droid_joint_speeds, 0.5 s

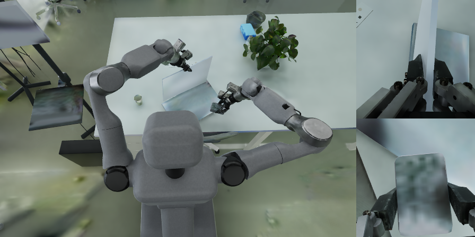R joints -116 -17 75 101 47 -29 -54, 450 -278 128, 13 40 -90, 95 -31 0, 60. L joints 113 85 -74 -71 -127 34 20, 626 -110 288, 29 -50 -81, -82 -57 6, 9. Camera -164 -6 1192, 46 -2 -89, -4 -100 0

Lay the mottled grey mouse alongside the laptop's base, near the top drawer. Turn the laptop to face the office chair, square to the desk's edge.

[0.00, 0.00, 0.00, 0.00, 0.00, 0.00, 0.00, 0.79, 0.05, 0.04, 0.01, 0.14, 0.21, -0.01, 0.29, 1.00]
